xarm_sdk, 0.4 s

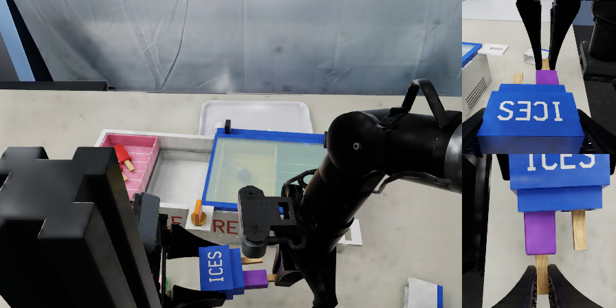R 132 -105 135, -3 29 -96, 99 12 1, 8. L 135 -15 127, 13 -95 -27, -99 -12 -3, 63. Camera -157 -48 592, 75 2 -66, 3 -100 0
right.set_servo_cartesian([131.8, -105.1, 135.1, 179.5, -16.7, 97.2])
right.set_gripper_position(71)
left.set_servo_cartesian([134.7, -15.5, 127.4, -173.5, -74.0, -89.1])
left.set_gripper_position(539)

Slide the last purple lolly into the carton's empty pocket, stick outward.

right.set_servo_cartesian([132.0, -90.3, 135.4, 179.2, -16.7, 97.5])
right.set_gripper_position(0)
left.set_servo_cartesian([134.8, -15.4, 127.4, -173.5, -74.0, -89.1])
left.set_gripper_position(194)
